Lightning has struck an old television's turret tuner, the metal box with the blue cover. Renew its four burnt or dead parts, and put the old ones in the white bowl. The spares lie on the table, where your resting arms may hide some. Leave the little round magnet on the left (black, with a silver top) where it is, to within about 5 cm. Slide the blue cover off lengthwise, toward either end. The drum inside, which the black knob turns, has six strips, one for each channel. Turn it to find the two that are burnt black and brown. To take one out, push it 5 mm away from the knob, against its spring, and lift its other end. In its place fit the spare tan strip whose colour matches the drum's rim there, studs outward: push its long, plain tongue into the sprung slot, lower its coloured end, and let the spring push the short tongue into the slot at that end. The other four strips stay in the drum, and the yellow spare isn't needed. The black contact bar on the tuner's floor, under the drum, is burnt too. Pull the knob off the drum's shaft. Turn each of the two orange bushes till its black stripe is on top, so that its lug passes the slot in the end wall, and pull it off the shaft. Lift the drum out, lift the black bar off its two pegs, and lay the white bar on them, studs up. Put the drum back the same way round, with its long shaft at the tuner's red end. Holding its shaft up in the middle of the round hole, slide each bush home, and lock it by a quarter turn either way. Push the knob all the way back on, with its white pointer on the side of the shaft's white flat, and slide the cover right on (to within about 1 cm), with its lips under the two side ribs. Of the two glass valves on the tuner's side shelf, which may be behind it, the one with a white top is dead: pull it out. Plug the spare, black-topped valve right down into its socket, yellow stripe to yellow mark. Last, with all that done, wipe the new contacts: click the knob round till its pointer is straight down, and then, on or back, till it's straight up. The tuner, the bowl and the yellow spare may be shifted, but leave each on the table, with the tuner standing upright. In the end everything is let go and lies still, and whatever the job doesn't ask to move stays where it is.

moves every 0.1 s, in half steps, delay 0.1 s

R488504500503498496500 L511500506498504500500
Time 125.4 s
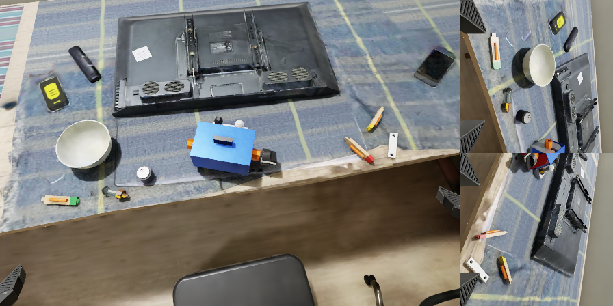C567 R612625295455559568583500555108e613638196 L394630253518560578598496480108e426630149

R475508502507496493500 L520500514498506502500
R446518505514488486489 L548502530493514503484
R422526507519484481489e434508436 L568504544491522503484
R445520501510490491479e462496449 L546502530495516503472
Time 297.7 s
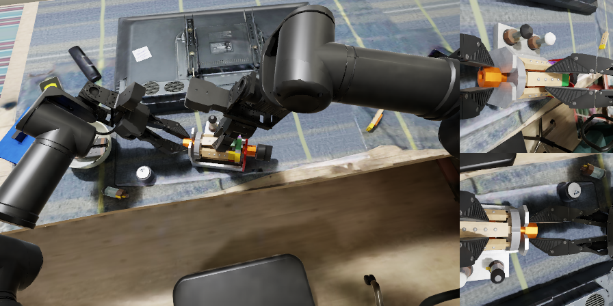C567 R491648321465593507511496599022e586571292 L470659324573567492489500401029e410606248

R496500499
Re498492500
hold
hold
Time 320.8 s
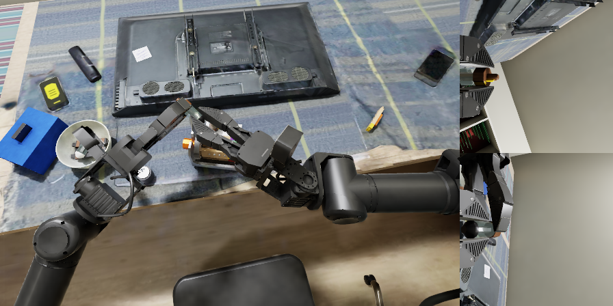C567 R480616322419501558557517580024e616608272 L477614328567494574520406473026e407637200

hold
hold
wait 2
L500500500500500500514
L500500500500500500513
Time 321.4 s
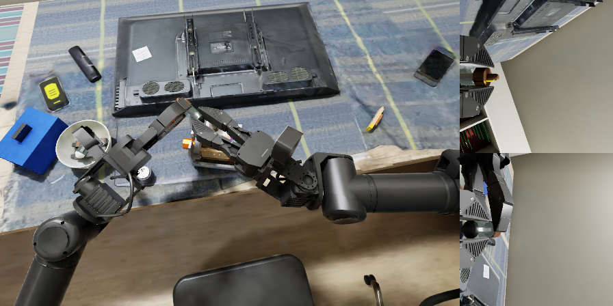C567 R480616322419500558557516580024e616608272 L477614328567493574520406473026e407637200

L500500500500500500511
L500500500500500500505
hold
hold
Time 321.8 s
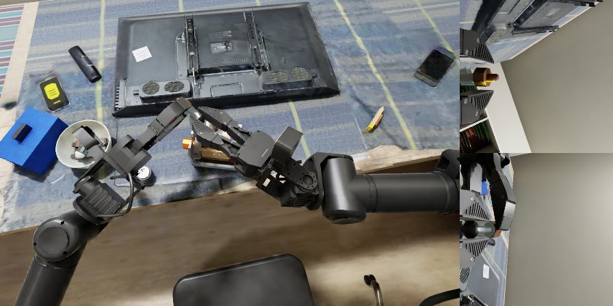C567 R480616322419500558557516580024e616608272 L477614328567493574520406473037e407637199

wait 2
L487502484
L471504467
L462508463501502504500
L461508465503504507500
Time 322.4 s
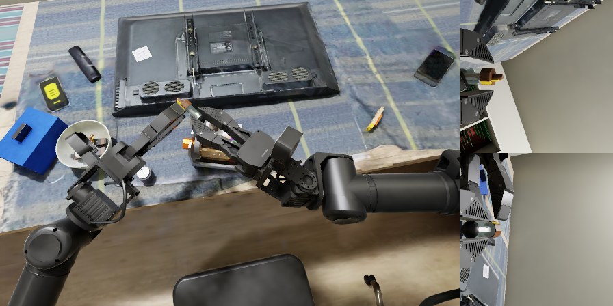C567 R480616322419500558558516580024e617608272 L473615323568493573520406473037e404634196

R505508505513486484490 L457516479512516522500
R511518510527470470490 L454526486520528536500
R522520524535470463490 L441528502525530545500
R523520522535470463490 L447530503527534547500
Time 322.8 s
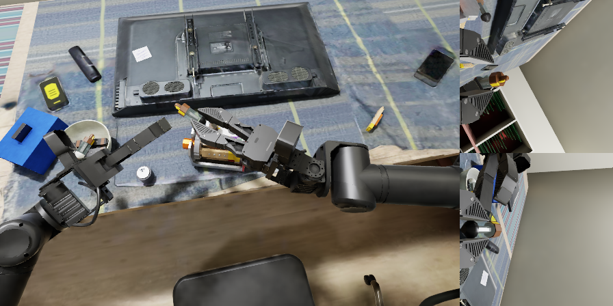C567 R481619322411506545545498589024e620603272 L466619318579500561532415458037e397624197

R521516520535468463490 L446526505527534547500
R522518524535468463490 L446524505527534547500
R522516524535468463490e501480504 L451524504529536547500
R522518526537468464490e494484509 L453524504529536547500
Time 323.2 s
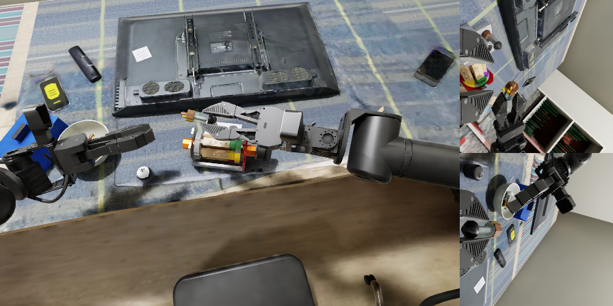C567 R485624324406523525516466593024e624594272 L455627317590520539543440432037e392615209

R520514526537468464490 L453522502529536545500
R517514521535466463490 L455524503529536545500
R515514521535466463490 L455526503527536545500
R517516521537466464490 L455526501527536545500
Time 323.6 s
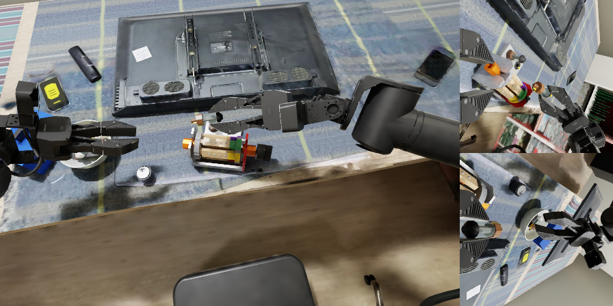C567 R489628328411545509480443580024e621590275 L445633316586546521537472411037e392609219

R517514519535464463490 L459522501526532541500
R517516521535464463490e460492530 L463520502522530536500
R514516523536466466490e457494529 L475514502516520525500
R511514518534466465490 L488508502510512516500
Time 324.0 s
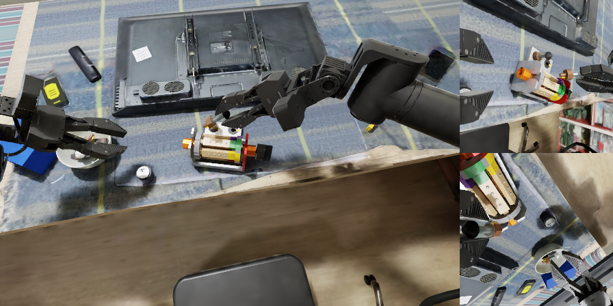C567 R494633331426567501444437553024e614587281 L436638316574566512519496402037e393606225

R513514518535464463490 L494504501503506507500
R513514518535464463490
R515518519534466465490
R513518516534464465490
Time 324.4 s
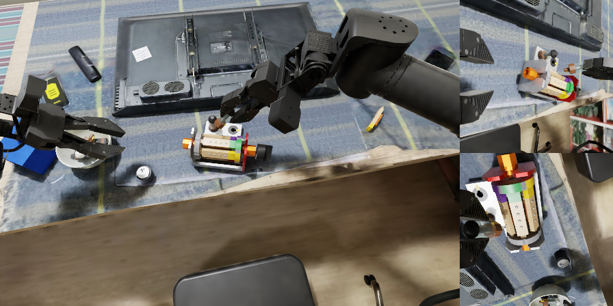C567 R498637334446584504418447519024e604582287 L435639316571569511516499401037e393605226

R512520514533466463490
R510518514532466465490e450490518
R508520512532466465490e453494514 Le492486497
R505520509530468467490 Le493484495
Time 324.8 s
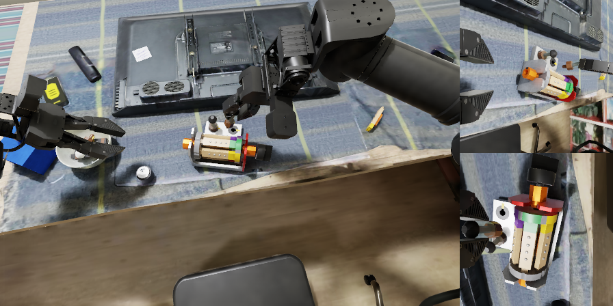C567 R501642338469594515406471485024e595578291 L435639316572569511516500401037e393605226

R503522505527470470490 L496502499
R507522507525474474490
R506526503515482480490
R500526500510488489490
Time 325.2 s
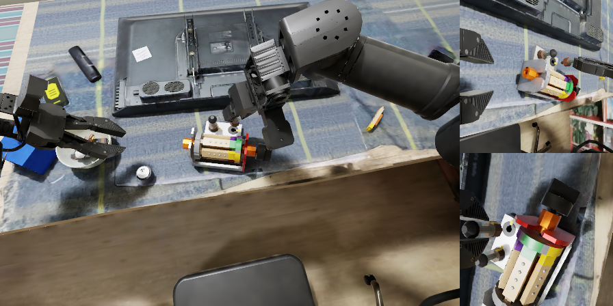C567 R503646340484594528407495463024e588577292 L435639316571569511516499401037e393603226

R500528500505496495490
R501532496
R499520496
R499508496
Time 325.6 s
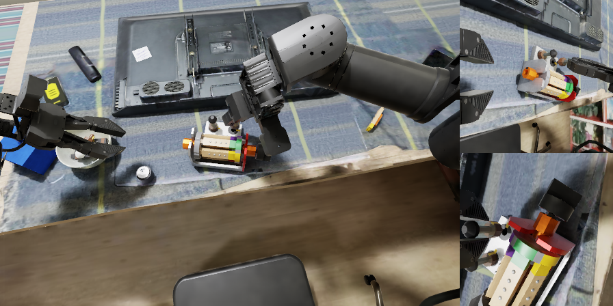C567 R503651340486594531408500460024e587578293 L435639316571569511516500401037e393603226

R498502500
hold
R498504502
R496508501500498500490
R494510501
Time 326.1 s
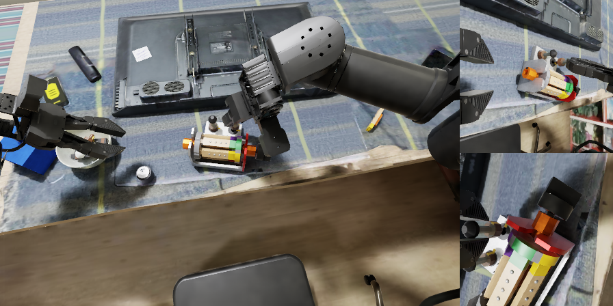C567 R503652340486594531408499460024e586578293 L435639316571569511516500401037e393603226

R494510501500496498490
R496512501
R498512500
R500514498
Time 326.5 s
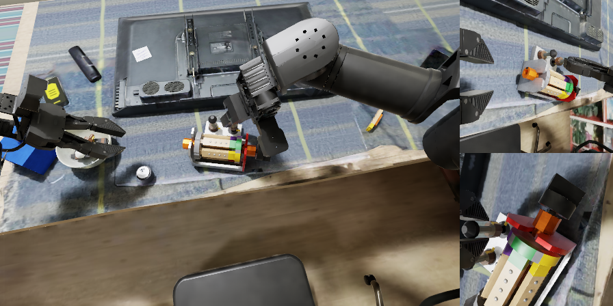C567 R502653340486594531409500458024e585579293 L435639316571569511516500401037e393603226

R500514498
R500514498
R500514500
R500514500
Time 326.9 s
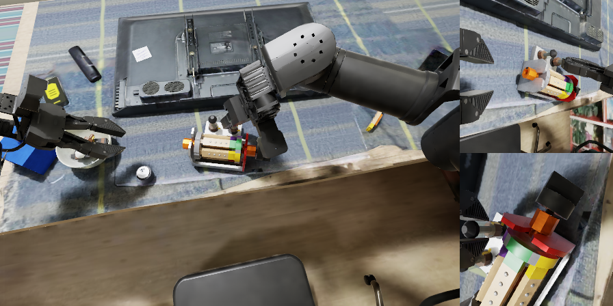C567 R502656340486594531409500458024e585580293 L435639316571569511516500401037e393603226

R500514500
R500510500
R500504500
R500502500
